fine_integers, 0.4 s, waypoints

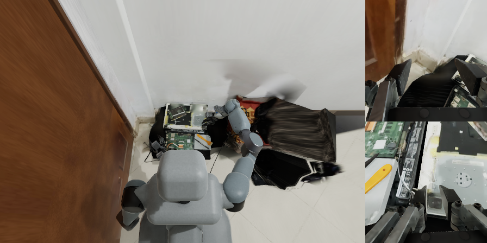R 588 -143 259, -7 64 -77, 100 10 -1, 21. L 435 218 363, 83 46 -31, 54 -80 27, 65. Camera -111 -15 1631, 47 2 -88, 0 -100 -2
58791,-14287,25895,-17191,-18906,-6130,2073,43541,21816,36276,-22505,-9387,-17641,6458

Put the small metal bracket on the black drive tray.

58863,-11191,23394,-17533,-18589,-6412,2008,43548,21801,36261,-22517,-9380,-17635,6428
